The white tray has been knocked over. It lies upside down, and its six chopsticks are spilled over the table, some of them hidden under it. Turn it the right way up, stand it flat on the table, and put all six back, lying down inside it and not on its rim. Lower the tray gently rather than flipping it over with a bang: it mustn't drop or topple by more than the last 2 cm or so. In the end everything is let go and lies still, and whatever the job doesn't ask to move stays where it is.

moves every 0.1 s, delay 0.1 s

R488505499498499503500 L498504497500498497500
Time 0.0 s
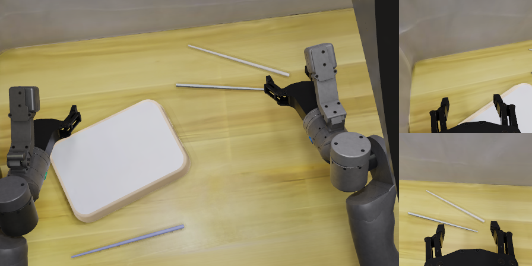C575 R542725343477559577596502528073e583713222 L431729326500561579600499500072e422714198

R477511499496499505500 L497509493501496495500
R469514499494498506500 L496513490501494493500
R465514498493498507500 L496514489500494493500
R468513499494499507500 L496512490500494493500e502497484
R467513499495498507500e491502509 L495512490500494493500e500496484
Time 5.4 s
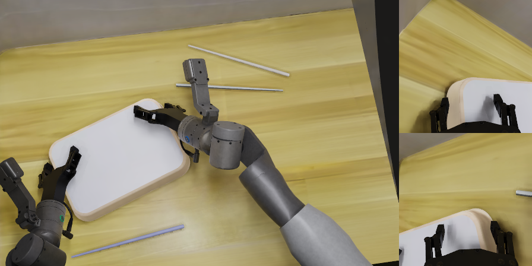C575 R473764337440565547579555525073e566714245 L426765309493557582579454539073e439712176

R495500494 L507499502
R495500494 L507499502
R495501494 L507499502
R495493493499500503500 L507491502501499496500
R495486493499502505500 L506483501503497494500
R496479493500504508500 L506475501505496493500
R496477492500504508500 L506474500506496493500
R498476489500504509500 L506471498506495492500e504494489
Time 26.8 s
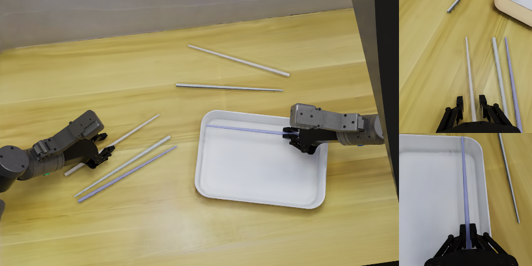C575 R546761322435574516510488599007e617685242 L451769317557574537556498417027e395696218

R502516496 L501505500
R501514498 L501504500
R501512498 L501504500
R501510499 L501504500
R502508500 L501503500
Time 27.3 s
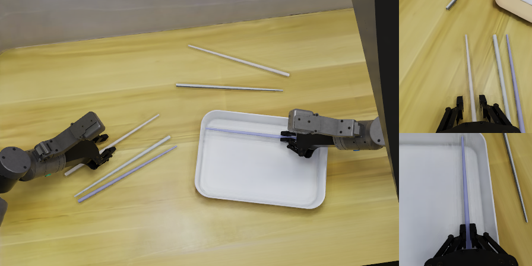C575 R546767321435574516511489599007e615687241 L451771317557574537556498417027e396697218

R501508500 L501503500
R501509500 L501504500
R501507499 L501503500
R502504499
R502503499
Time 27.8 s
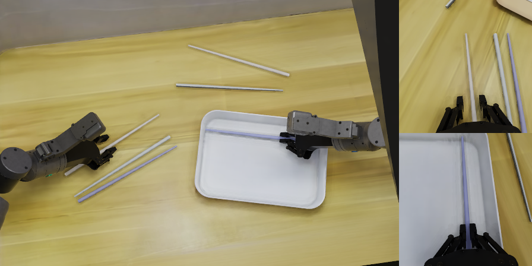C575 R546769321435574516511489599007e614688242 L452772317557574537556498417027e396697219

R502503499
R501503499
R501503499
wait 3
L500503499
L500504499
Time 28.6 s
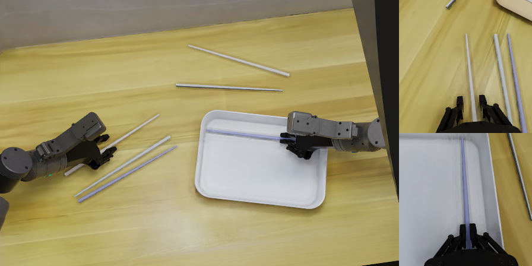C575 R546770321435574516511489599007e614689242 L452772318557573537556499417026e396697219

R500500500500500500514 L499504499500500500474
R500500500500500500511 L499504498500500500474
R500500500500500500508 L500503497499500500486
L500501498499500500495
L500501498499500500495
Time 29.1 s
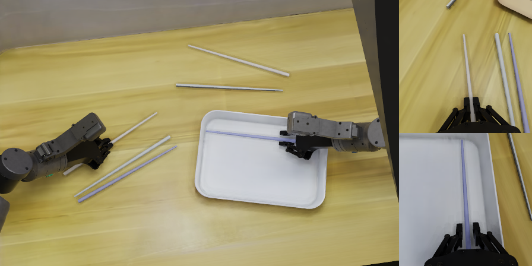C575 R546770321435574516511489599017e615688242 L452772318557573538556499417006e397697219

L500501498499500500495
R500488501 L510491500
R500476502 L520481503
R501470508 L530477507502502499495
R501471511 L534478509503502499495
R500470514 L534481507501502499495
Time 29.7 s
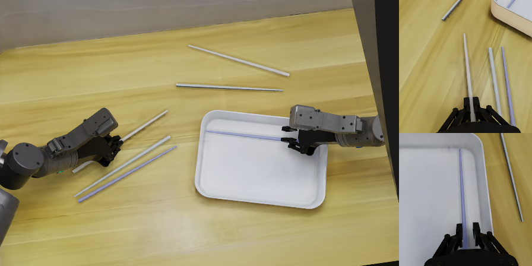C575 R546760323435575515511490599017e616686243 L461767319556574537556498417006e398699221

R499476520501498499509 L536482507502504498495
R498483524500497498509 L536484507503506498495
R497486527500498498506 L537485506502506498495
R498490517 L522489505502503499495
R497495516501499499500 L522491504502504499495
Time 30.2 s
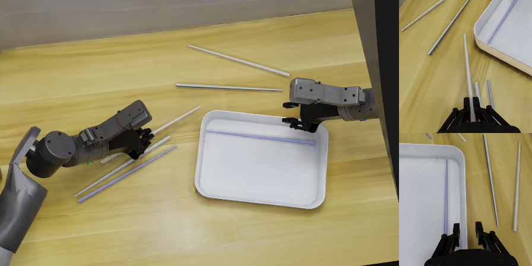C575 R545752333437576513507489599026e613685251 L478761321561572534549499413006e404701228

R496500519499498498500 L529491503502505499495
R493498523500497499500 L537489503502506498495
R491499523500497499500e486497526 L536490503502507498495
R490502522500498498500e486495526 L536491502503507499495
R492502519500498498500 L530492502503506499495
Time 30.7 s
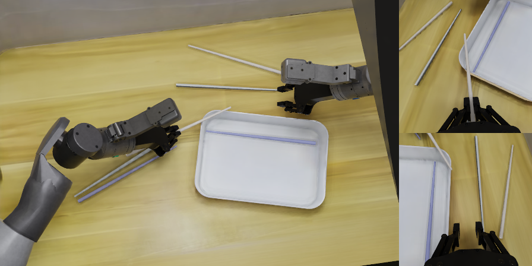C575 R542754342439579509503490599026e606686261 L494758322565570529540501408006e410703234

R490503517500498498500 L530494501502507499495
R488505517499498498500 L533495502502507499495
R490502512 L524494501502505499495
R490502511500499499500 L522495500502505499495
R488506511500498498500e488493517 L526496500503507499495
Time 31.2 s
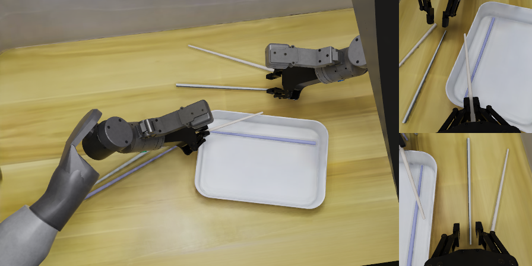C575 R538756349441581507500491600026e598686270 L507757322568569524530503405006e417704241

R483506509e486493518 L531495499503509499495
R487505509499499498500 L527497499503508500495
R486505506 L524497499503507500495
R485505505499499500500 L523498498502507500495
R488506503498500500500 L520498499502507500495
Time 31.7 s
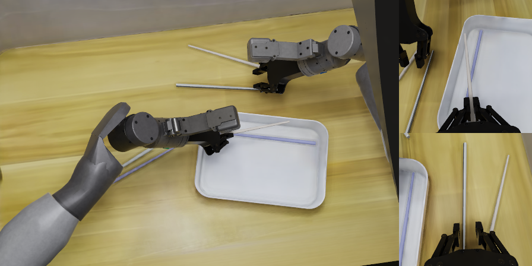C575 R530760352442582504497493600026e592685276 L521756320571568516516507402006e423703247

R488505502 L519498500502508501495
R490505501 L516499500502507501495
R491505501499501500500e496496505 L516498500503507501495
R492505500498502500500e497496505 L513500499502507501495
R495506500498502500500 L513499499502506501495
